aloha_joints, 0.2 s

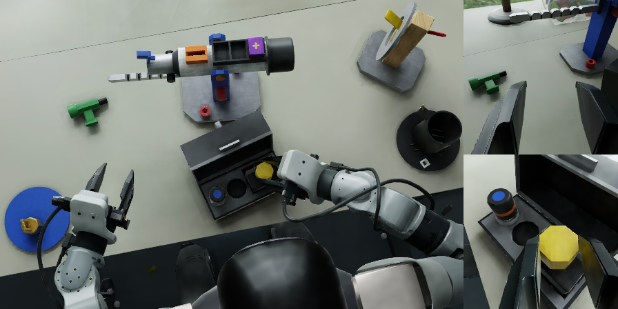R joints -2 -57 22 -45 42 36 14, 211 -44 65, 45 74 -50, 85 -53 -1, 29. L joints 23 31 29 -43 -35 33 -33, 251 190 122, 87 -43 -24, -44 -90 -1, 39. Camera 77 42 933, 20 -4 -98, -21 -98 0
[0.408, 0.539, 0.514, -0.750, -0.608, 0.569, -0.573, 0.47, -0.032, -0.987, 0.383, -0.781, 0.733, 0.620, 0.240, 0.34]

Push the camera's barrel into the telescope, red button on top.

[0.406, 0.552, 0.492, -0.723, -0.551, 0.450, -0.658, 0.54, -0.084, -1.040, 0.261, -0.861, 0.904, 0.711, 0.232, 0.00]
